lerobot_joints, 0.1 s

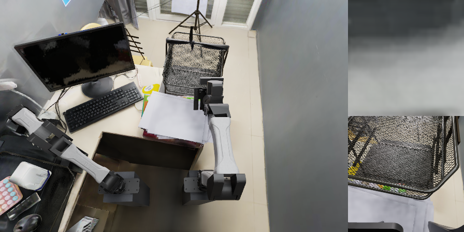R joints -1 72 72 -42 -1 -1, 334 -213 217, 73 0 -68, 0 -100 0, 74. L joints 56 142 126 -75 1 -26, 265 556 16, 0 -3 -100, 99 -15 1, 74. Camera -121 -48 984, 46 -2 -89, -2 -100 1
{"right_j1.pos": -0.8, "right_j2.pos": 72.3, "right_j3.pos": 71.8, "right_j4.pos": -42.3, "right_j5.pos": -0.5, "right_j6.pos": -0.5, "right_grip.pos": 100, "left_j1.pos": 55.6, "left_j2.pos": 142.3, "left_j3.pos": 126.2, "left_j4.pos": -75.4, "left_j5.pos": 1.4, "left_j6.pos": -25.8, "left_grip.pos": 100}

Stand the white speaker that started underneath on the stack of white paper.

{"right_j1.pos": -0.8, "right_j2.pos": 72.3, "right_j3.pos": 71.8, "right_j4.pos": -42.3, "right_j5.pos": -0.5, "right_j6.pos": -0.5, "right_grip.pos": 100, "left_j1.pos": 55.4, "left_j2.pos": 142.6, "left_j3.pos": 125.8, "left_j4.pos": -74.7, "left_j5.pos": 0.8, "left_j6.pos": -25.9, "left_grip.pos": 97}
